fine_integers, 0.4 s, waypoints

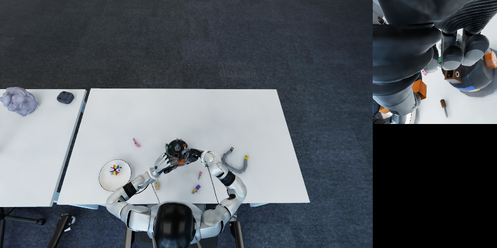R 273 -7 223, -50 83 -24, 86 43 -28, 15, tips -41 78 127, -39 107 127, -32 75 77, -47 78 73, -57 81 60. L 259 14 230, 17 -95 -25, 39 -17 91, 13, tips 15 82 129, 12 109 127, 14 81 76, 29 84 75, 42 84 66. Camera -6 -28 1121, 48 2 -88, 8 -100 2
27299,-664,22318,-11348,-14487,-5198,1494,-4089,7819,12703,-3852,10666,12661,-3247,7537,7735,-4713,7780,7293,-5701,8071,5986,25873,1415,23045,17619,4884,-1249,1288,1468,8205,12896,1214,10857,12748,1389,8132,7635,2908,8379,7471,4239,8437,6618

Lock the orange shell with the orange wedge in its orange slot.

27298,-678,22364,-11351,-14483,-5206,0,-4087,7805,12711,-3852,10670,12663,-3250,7536,7739,-4713,7780,7293,-5701,8071,5985,25781,1257,22896,17652,4924,-1296,0,1533,8454,12754,1233,10555,12611,1389,8132,7635,2907,8379,7471,4240,8435,6624
